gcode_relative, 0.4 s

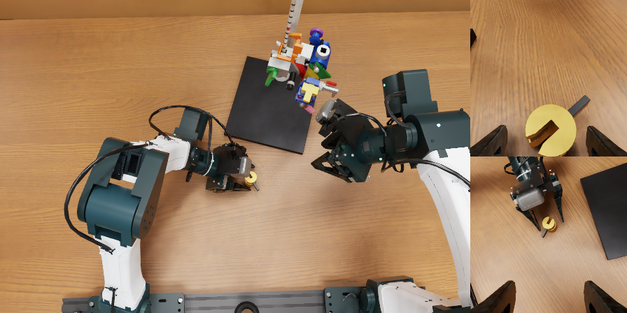R 268 -128 235, 15 61 -78, 84 -49 -22, 50. L 288 2 20, -17 -84 -52, -98 20 0, 56. Camera 34 43 928, 32 -1 -95, -3 -100 0

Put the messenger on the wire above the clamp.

T1 G91 G1 X0.0 Y0.0 Z0.0 A0.0 B0.0 C0.0 S50.6
T2 G91 G1 X-0.6 Y0.6 Z-0.1 A0.0 B0.0 C0.0 S51.7
